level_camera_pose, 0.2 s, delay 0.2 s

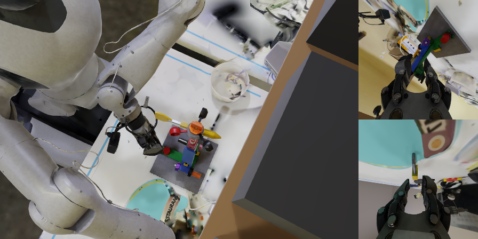R -167 1149 -120, -43 88 -21, 44 0 -90, 30. L -74 1024 214, 46 72 -52, 0 59 81, 27. Camera 1199, 0 96 29, 100 0 0
R458787220457588479544500410030 L482756304546572448500559581027

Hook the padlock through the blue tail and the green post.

R457790220457588479544500410030 L482756304546572448500559581028
